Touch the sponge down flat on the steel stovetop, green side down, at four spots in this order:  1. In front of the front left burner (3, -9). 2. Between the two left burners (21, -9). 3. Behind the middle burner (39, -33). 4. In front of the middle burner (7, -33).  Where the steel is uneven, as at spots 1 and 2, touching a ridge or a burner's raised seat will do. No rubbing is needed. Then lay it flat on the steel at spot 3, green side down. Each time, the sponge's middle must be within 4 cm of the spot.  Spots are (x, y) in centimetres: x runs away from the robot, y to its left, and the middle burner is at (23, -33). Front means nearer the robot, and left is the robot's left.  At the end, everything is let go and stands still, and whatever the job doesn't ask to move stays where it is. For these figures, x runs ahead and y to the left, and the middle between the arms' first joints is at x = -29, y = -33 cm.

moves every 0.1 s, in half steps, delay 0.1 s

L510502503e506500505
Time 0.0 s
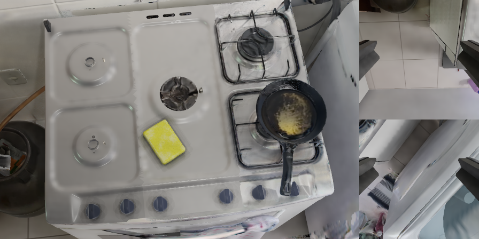C569 R618758338497596529570481569082e668713304 L384758311498600500600502507082e350711283

R496496504 L543510509495500493500e520504520
R496496504 L585520517491498489500e542506541
R498498502 L624526523487494489500e564504559
R498498502 L654526524485494490500e587498573
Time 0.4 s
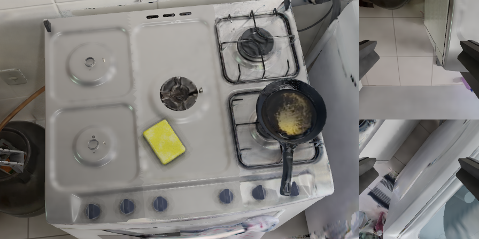C569 R618758338497596529570481569082e668713304 L395760314502600495599498511082e356711288

R498496504 L674526524485494492500e606490579
L689524520486492497500e624480579
L693524516489488505500e641468575
L688522514497488512500e654454564
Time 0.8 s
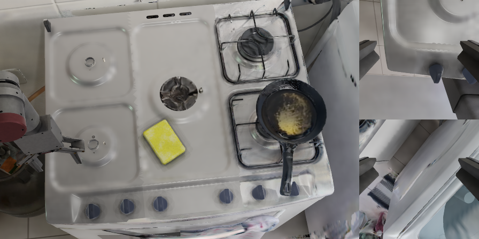C569 R618758338497596529570481569082e668713304 L429767319506599485598498522082e377708303

L675522514505486515500e658444547
L661520519514482518500e658436529
L644516527522480518500e656432510
L627508537530482517500e646432493
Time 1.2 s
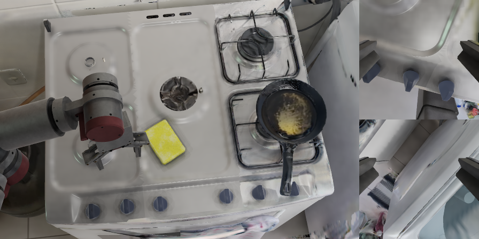C569 R618758338497596529570481569082e668713304 L462772324496599491593507537082e407697311

L608500545535484514500e631438479
L592492548535486510500e610448471
L576488544532488505500e588458469
L557486534526492503500e563470472
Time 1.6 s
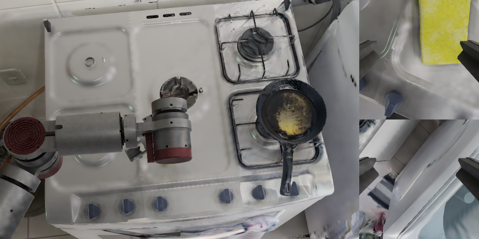C569 R618758338497596529570481569082e668713304 L482772334486598513585505552082e431686308

L534490520516496500500e536482484
L518496504e515494493
L506498499
L504500496
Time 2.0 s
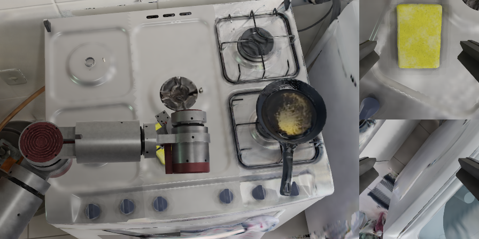C569 R618758338497596529570481569082e668713304 L488771338485596522583500555082e439683305

L505502494
L505502494
L504500496
L502500498
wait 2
L502538498e504516496
L502606496e511546489
L501622494498502502500e512552485
L497568492e507530491
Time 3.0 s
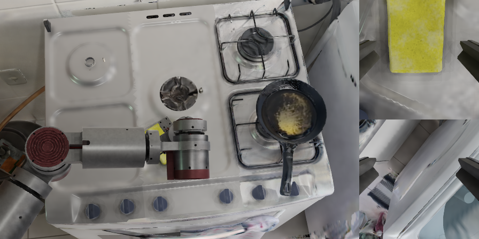C569 R618758338497596529570481569082e668713304 L489783338486596522584500554082e440687304

L498518496
hold
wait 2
L500500500500500500494
L500500500500500500494
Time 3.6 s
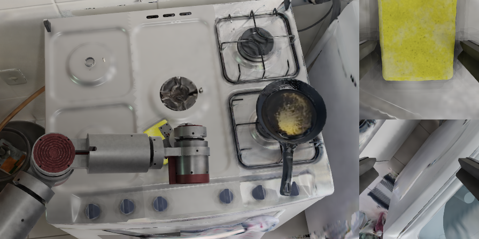C569 R618758338497596529570481569082e668713304 L489789337485597522584501554082e441690303

L500500500500500500489
L500500500500500500493
L500500500500500500495
hold
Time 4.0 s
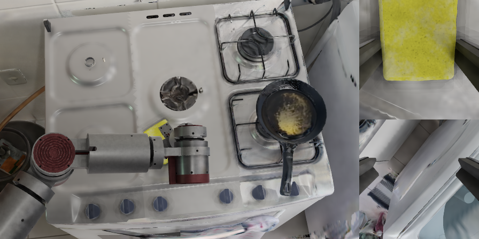C569 R618758338497596529570481569082e668713304 L489789337485597522584501554072e441690303

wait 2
L498500498504512500500
L498498498508524503500
L494498501510528503500
L494498501512526503500
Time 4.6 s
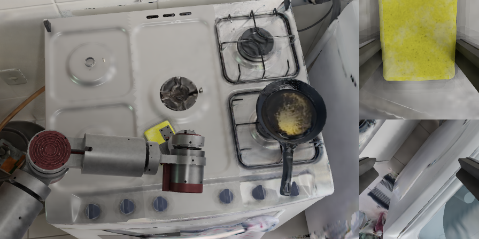C569 R618758338497596529570481569082e668713304 L489789336487596526590500544071e439690304

L494498503514526505500
L494498503514528505500
L496496502514528503500
L494496503516526504500
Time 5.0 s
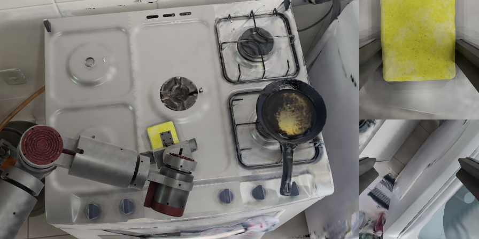C569 R618758338497596529570481569082e668713304 L488788336490592537597500525071e435689307

L494498503516526504500
L494498501516528502500
L496498502510516501500
L496498504510514501500
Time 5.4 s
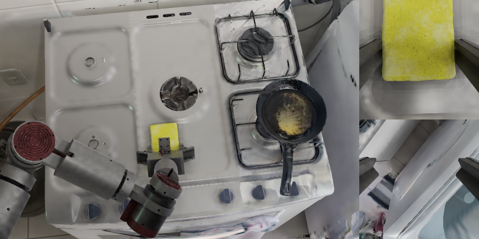C569 R618758338497596529570481569082e668713304 L487788336497588548600500507071e431689308

L498498502514522499500
L496498502510518501500
L496498504512516501500
L498498504516522498500
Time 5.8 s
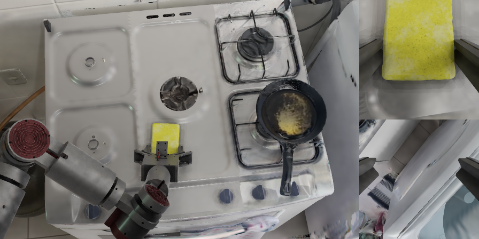C569 R618758338497596529570481569082e668713304 L487787337502584554600500496071e429689309

L496500502510516499500
L494500501510516499500
L496498502514522497500
L496498502512516497500
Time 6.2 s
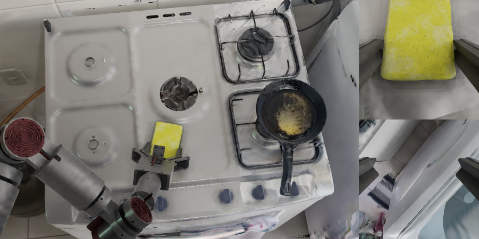C569 R618758338497596529570481569082e668713304 L487787337513578562598500480071e424691311

L496500504512516497500e472522503
L498498502515522495500
L494502499510516497500
L494502501504504498494
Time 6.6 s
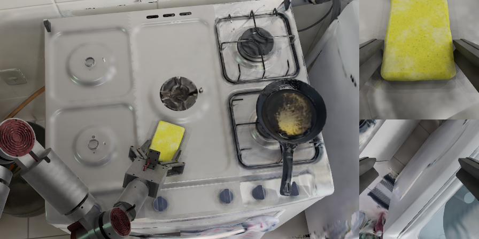C569 R618758338497596529570481569082e668713304 L486786338523571567594500467071e419694312

L498500500500500500494
L500500500500500500488
L500500500500500500488
L500500500500500500488
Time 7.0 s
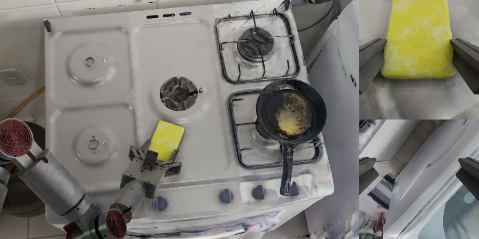C569 R618758338497596529570481569082e668713304 L486786338524570567594500466064e418695312

L500500500500500500488
L500500500500500500494
L500500500500500500494
L500500500500500500494
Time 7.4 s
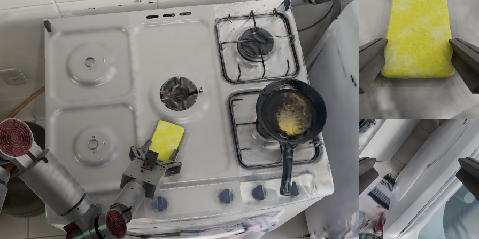C569 R618758338497596529570481569082e668713304 L486786338524570567594500466063e418695312

L500500500500500500504
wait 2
L500500498e494504501
L499498490496506500500e474514501
L498494484492512499500e446524500
L493486485492512499500e424536498
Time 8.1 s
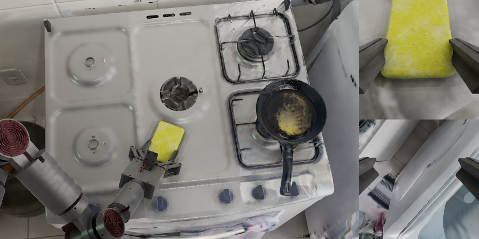C569 R618758338497596529570481569082e668713304 L486786336526571565593500463063e414697312

L485478492494512497500e412544491
L476472501498512496500e403544484
L465468512502510498500e404540478
L460468518504508500500e414534475
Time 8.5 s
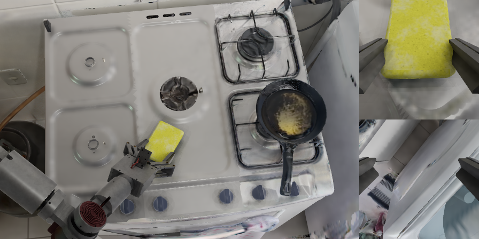C569 R618758338497596529570481569082e668713304 L483780335534572561588499453063e397704310

L464472518504506498500e432524477
L472484513e455514483
L485494507e485506492
L496500502
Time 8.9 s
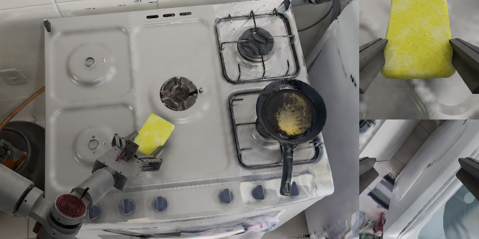C569 R618758338497596529570481569082e668713304 L477775338536570561586500449063e385708306

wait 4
L500498500e504502500
L502498500502502502500e502504498
L504496498e502508496
L507494495500504502500e499514494
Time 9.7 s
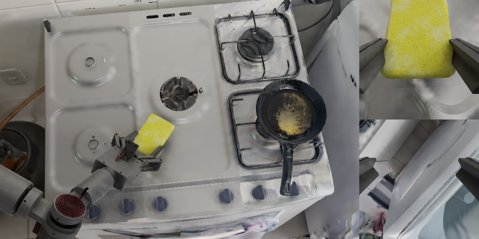C569 R618758338497596529570481569082e668713304 L478775338537570561586500448063e384709305

L507494495498508504500e497518490
L507494493498508504500e495520487
L507492493498508504500e497524486
L507492493498508504500e498528482
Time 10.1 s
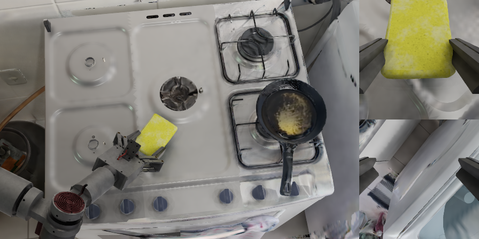C569 R618758338497596529570481569082e668713304 L479773337538572559583502444063e384713303

L505492492498508504500e496532479
L503494490496512504500e495534475
L501494492496512504500e491536473
L495496493496512504500e493538469
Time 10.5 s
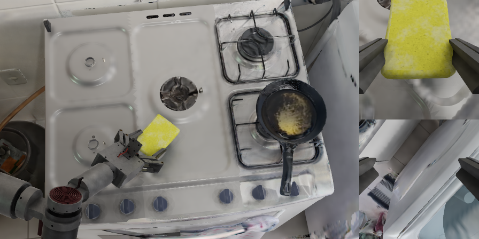C569 R618758338497596529570481569082e668713304 L480771336540574554578504437063e382719299

L493498491494512503500e493540467
L489500491492512503500e492540463
L485500490494514503500e492540461
L479504490494514501500e489542455
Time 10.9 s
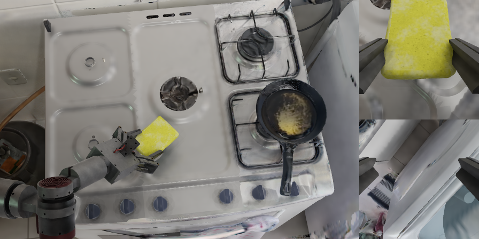C569 R618758338497596529570481569082e668713304 L478770335543577548570505429063e381727292

L475508489492514499500e487542450
L471510489492514499500e489540449
L467512487492514499500e491538447
L463516486492514497500e492538445
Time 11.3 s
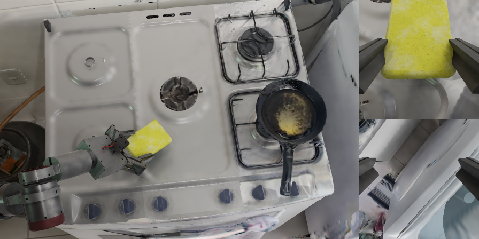C569 R618758338497596529570481569082e668713304 L474770334547578541562503422063e379734284

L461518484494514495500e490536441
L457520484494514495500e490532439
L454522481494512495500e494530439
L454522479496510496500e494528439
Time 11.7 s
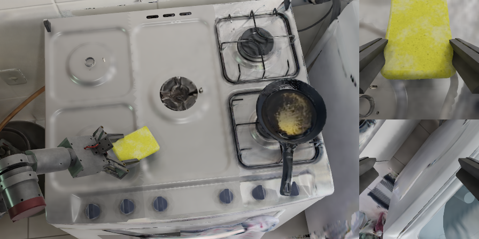C569 R618758338497596529570481569082e668713304 L464774331553578532551500414063e377741271

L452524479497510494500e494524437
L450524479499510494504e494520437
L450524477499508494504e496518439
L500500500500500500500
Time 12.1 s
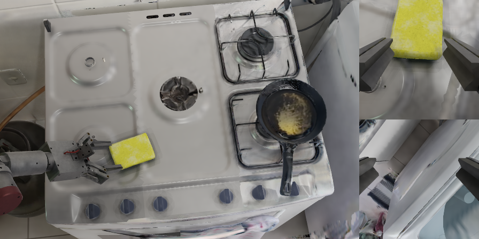C569 R618758338497596529570481569082e668713304 L454778328559576528544499410055e376745260

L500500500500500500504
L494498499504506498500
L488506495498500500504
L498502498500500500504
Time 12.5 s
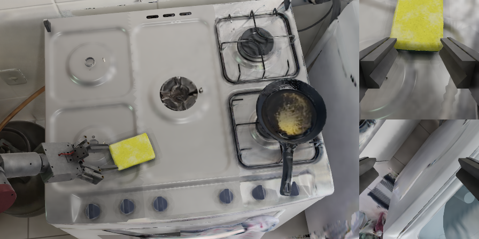C569 R618758338497596529570481569082e668713304 L453778327559576527543499410048e376746257

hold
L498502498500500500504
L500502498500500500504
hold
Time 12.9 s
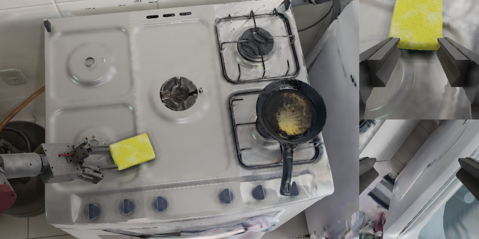C569 R618758338497596529570481569082e668713304 L453778327559576527543498410041e376747257

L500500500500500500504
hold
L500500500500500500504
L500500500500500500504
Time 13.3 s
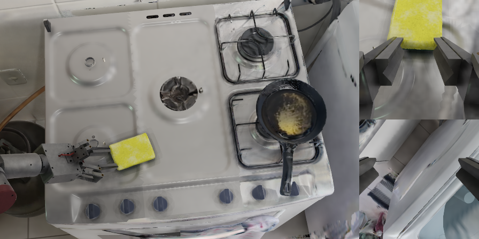C569 R618758338497596529570481569082e668713304 L453779327559576527543498410034e376747256

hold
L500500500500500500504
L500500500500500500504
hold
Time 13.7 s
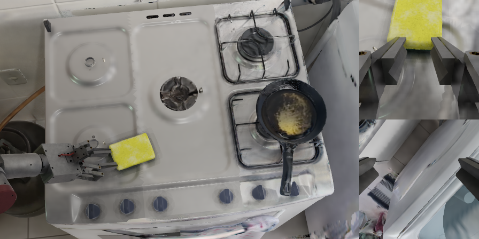C569 R618758338497596529570481569082e668713304 L453779327559576527543498410027e376747256

L500500500500500500504
hold
L500500500500500500504
L500500500500500500504
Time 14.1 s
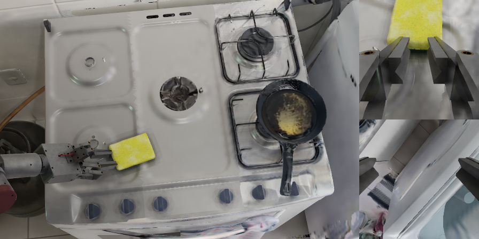C569 R618758338497596529570481569082e668713304 L453779327559576527543498410020e376747256

hold
L500500500500500500504
L500500500500500500504
hold
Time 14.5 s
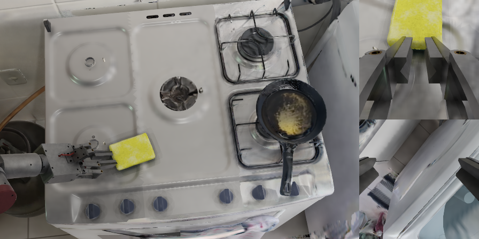C569 R618758338497596529570481569082e668713304 L453779327559576527543498410013e376747256

L500500500500500500504
hold
L500500500500500500504
L500500500500500500504
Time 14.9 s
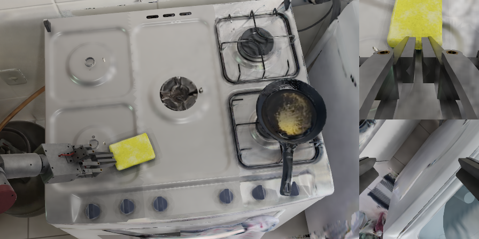C569 R618758338497596529570481569082e668713304 L453779327559576527543498410006e376747256

hold
L500500500500500500504
L500500500500500500504
hold
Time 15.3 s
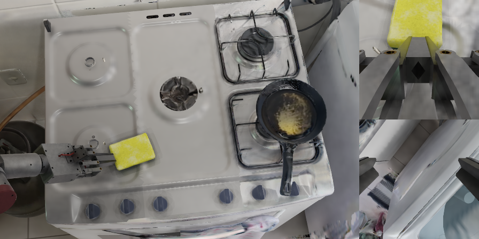C569 R618758338497596529570481569082e668713304 L453779327559576527543498410000e376747257

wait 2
L506490505502504498540
L511480507502506496540
L509482507502504496540
L507490507502502498540
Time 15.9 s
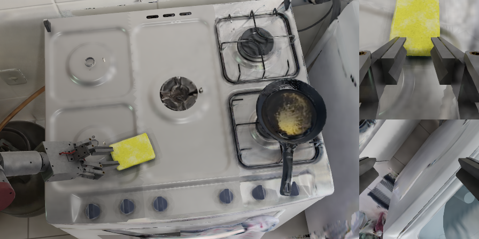C569 R618758338497596529570481569082e668713304 L454776327561574526541499409035e376746258

L507496507502502498540
L507498507502502498528
L508498505500502498512
L508496505
